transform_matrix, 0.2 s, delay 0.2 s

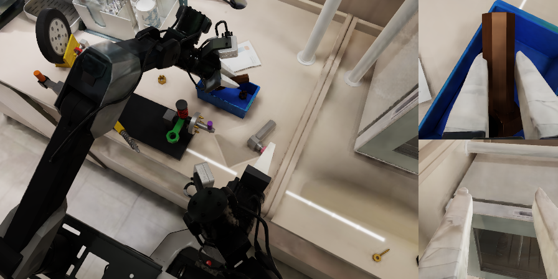R 359 -6 183, 97 -5 -24, 24 -2 97, 42. L 557 144 84, 36 -67 -64, -88 -47 -1, 22. Camera 145 13 695, 35 17 -92, 44 -90 0
right matrix: 0.051 0.241 0.969 0.359 0.999 -0.021 -0.048 -0.006 0.009 0.970 -0.241 0.183; gripper: 0.042
left matrix: 0.298 -0.882 0.364 0.557 -0.571 -0.470 -0.673 0.144 0.765 -0.008 -0.644 0.084; gripper: 0.022

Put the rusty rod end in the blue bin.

right matrix: 0.051 0.241 0.969 0.359 0.999 -0.021 -0.047 -0.006 0.009 0.970 -0.241 0.184; gripper: 0.043
left matrix: 0.305 -0.887 0.347 0.554 -0.575 -0.461 -0.675 0.142 0.759 0.006 -0.651 0.050; gripper: 0.035
